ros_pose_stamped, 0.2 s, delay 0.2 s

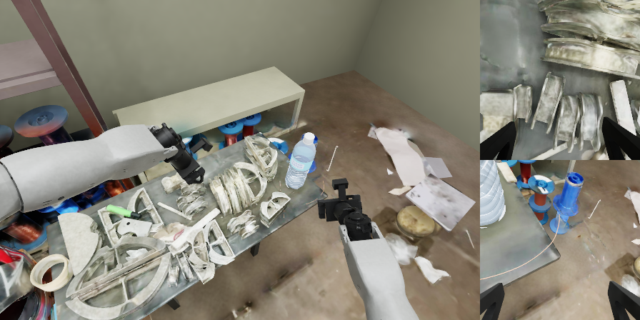R 593 -292 68, 79 -10 -60, 2 -98 19, 89. L 655 200 141, 19 -25 -95, -80 -61 0, 73. Base. Camera 156 60 794, 65 -2 -76, -1 -100 2
right_pose: {position: {x: 0.5932, y: -0.2919, z: 0.0676}, orientation: {x: 0.894, y: 0.051, z: 0.439, w: 0.079}}
right_gripper: {position: 0.0894}
left_pose: {position: {x: 0.6547, y: 0.2001, z: 0.1408}, orientation: {x: 0.885, y: -0.438, z: 0.142, w: 0.071}}
left_gripper: {position: 0.0731}
base: {forward: 0.0000, left: 0.0000, turn_left: 0.000}

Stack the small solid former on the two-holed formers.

right_pose: {position: {x: 0.5932, y: -0.2919, z: 0.0676}, orientation: {x: 0.894, y: 0.051, z: 0.439, w: 0.078}}
right_gripper: {position: 0.0892}
left_pose: {position: {x: 0.6703, y: 0.2442, z: 0.1503}, orientation: {x: 0.877, y: -0.452, z: 0.150, w: 0.071}}
left_gripper: {position: 0.0735}
